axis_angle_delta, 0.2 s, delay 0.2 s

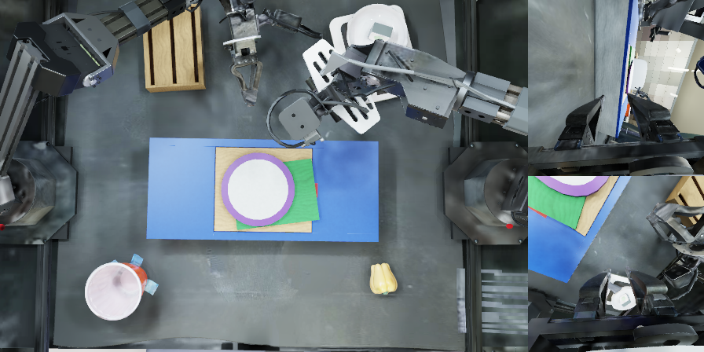R 162 -110 140, 4 17 -98, 79 60 14, 28. L 171 19 97, -91 -22 -34, -32 -11 94, 41. Camera -17 -1 848, 6 -1 -100, 0 -100 1

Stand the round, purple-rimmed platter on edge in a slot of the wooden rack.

right position: -9.1 5.9 0.2; rotation: 0.53 0.04 -0.85 21.0; gripper: 1.3
left position: 0.1 -0.4 1.2; rotation: -0.92 -0.37 0.15 2.2; gripper: 4.0
